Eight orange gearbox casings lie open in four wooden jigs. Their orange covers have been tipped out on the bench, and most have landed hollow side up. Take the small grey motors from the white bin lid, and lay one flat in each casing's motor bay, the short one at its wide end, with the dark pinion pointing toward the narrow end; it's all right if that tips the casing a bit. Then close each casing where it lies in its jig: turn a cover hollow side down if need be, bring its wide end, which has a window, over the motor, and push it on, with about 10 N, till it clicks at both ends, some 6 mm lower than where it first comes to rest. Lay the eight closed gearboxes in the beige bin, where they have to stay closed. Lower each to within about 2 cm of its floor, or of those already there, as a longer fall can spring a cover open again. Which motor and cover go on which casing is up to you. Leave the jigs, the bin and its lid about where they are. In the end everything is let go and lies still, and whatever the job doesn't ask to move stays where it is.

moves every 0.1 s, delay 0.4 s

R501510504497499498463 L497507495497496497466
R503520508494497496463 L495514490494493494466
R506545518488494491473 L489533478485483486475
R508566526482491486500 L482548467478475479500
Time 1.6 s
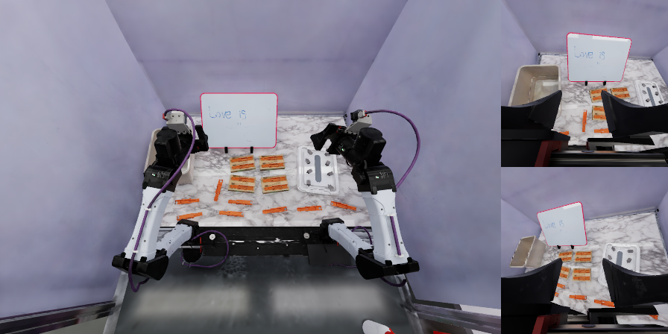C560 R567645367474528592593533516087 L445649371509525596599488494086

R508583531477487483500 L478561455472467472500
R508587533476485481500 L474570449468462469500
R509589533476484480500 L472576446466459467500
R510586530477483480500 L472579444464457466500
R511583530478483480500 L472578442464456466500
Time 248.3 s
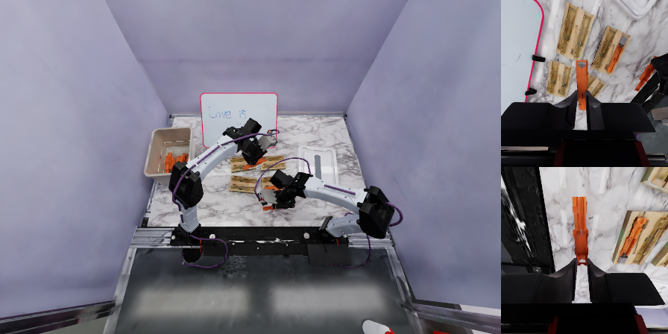C560 R538724326475597495483501599021 L501699374545587521546498411018

L416481508492472500490
L418477510493472500490
L419478511494473499490
L420481511494473498490
L419495511492473497490
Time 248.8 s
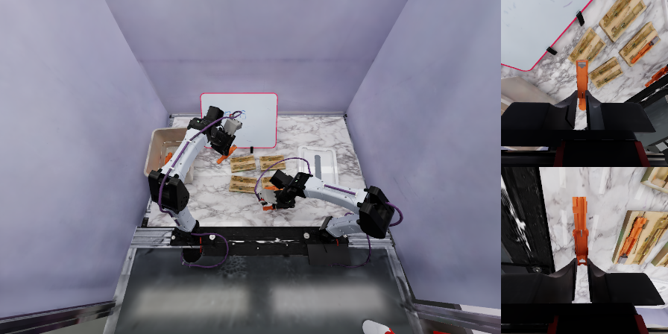C560 R538724326475597495483501599021 L467690380535588533577494436018

L418508513490472497490
L419517513490472496490
L420518514492473496490
L435528513494477496490
L450538512495481496490
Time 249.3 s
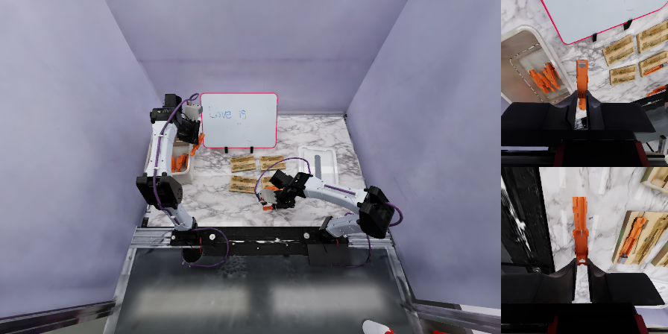C560 R538724326475597495483501599021 L437679385523587544594492467018

L478560509496488497490
L496578509497493498490
L507587508499497499490
L509575513504499502490
L503552519509500505490
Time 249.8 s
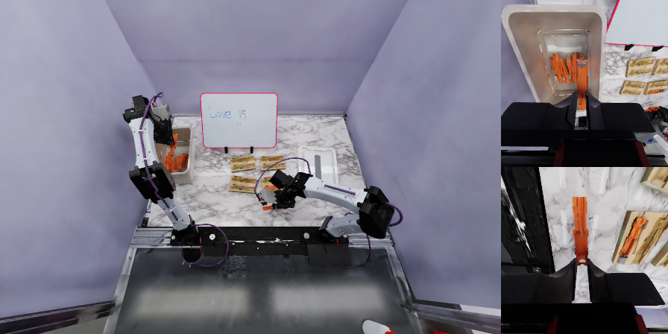C560 R538724326475597495483501599022 L406686389510589544599486504018

L498537521510500506490
L493522520509499505490
L492515515506499505490
L493508512504499504490
L495506507502499503490
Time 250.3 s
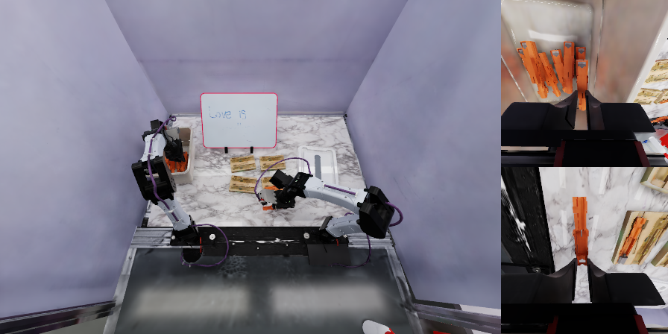C560 R538724326475597495483501599022 L410718386514592537598481509018

L496506503
L497507501
L497507500498500503490
L497506500498500503490
L497506500498500502490
